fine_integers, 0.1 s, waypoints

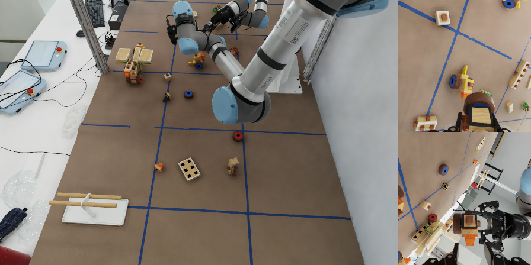R 404 -75 244, 71 68 -16, -25 46 85, 45. L 456 3 218, -11 -54 -83, 34 -81 48, 43. Camera 385 1124 1007, 2 -57 -82, -100 -4 0
40427,-7469,24368,2686,19021,12872,4505,45580,254,21810,25458,4022,-2738,4281

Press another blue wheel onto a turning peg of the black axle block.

43575,-4420,23616,2733,19005,12902,4590,45580,254,21810,25469,3979,-2721,318
